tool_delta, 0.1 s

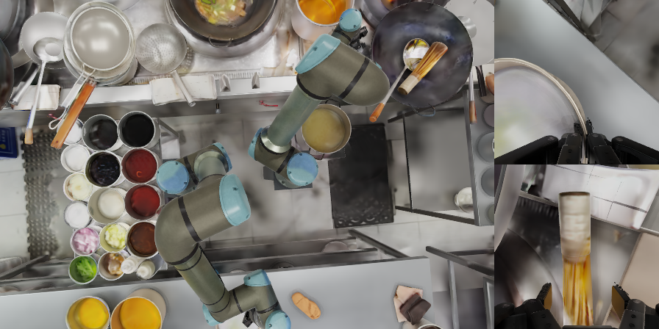R 498 1328 589, 33 93 14, -86 36 -35, 68. L 58 1222 -502, -22 95 -22, 66 31 69, 5. Camera 1470, 4 100 4, 100 -4 0

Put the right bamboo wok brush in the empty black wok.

R500500500500500500499 L481535529499499495495
